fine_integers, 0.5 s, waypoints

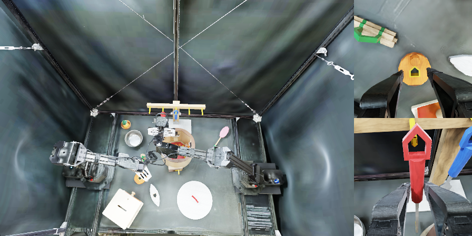R 274 68 222, 89 -2 -45, -2 -100 0, 17. L 4 183 74, 5 -5 -100, -71 -70 1, 34. Camera -204 -17 1252, 44 0 -90, 3 -100 1
27444,6783,22211,26679,-281,16382,1742,392,18306,7377,28668,-11981,991,3375

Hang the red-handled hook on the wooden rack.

27657,6390,23011,26022,233,18086,0,375,18252,7388,28753,-11910,957,3334
